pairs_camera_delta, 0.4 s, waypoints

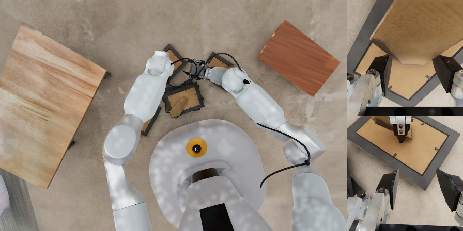R 58 -249 1046, -64 -35 68, 22 -94 -28, 47. L -42 -254 1084, 4 -24 97, -99 -17 0, 47. Camera 1162, -1 21 -98

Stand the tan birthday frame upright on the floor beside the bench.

R: position x=+47 y=+22 z=-73 rotation rx=+16.5 ry=+6.7 rz=-12.4 grip=-1 | L: position x=+15 y=+10 z=-83 rotation rx=-0.5 ry=+7.4 rz=+8.1 grip=-43
